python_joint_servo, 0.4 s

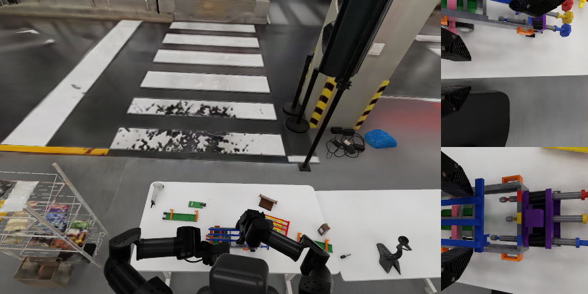R joints -45 -30 64 -105 -161 -64 -73, 422 -74 131, 1 26 -97, -100 5 0, 69. L joints -66 49 -98 -126 44 48 -14, 280 17 124, -2 -51 -86, -100 4 0, 34. Camera -95 78 1398, 69 -4 -72, -2 -100 3
right.servo_j([-0.777, -0.524, 1.123, -1.839, -2.803, -1.110, -1.269])
right.gripper.move(0.069)
left.servo_j([-1.151, 0.855, -1.705, -2.207, 0.776, 0.833, -0.244])
left.gripper.move(0.034)

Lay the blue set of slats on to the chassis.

right.servo_j([-0.756, -0.509, 1.125, -1.810, -2.804, -1.086, -1.240])
right.gripper.move(0.028)
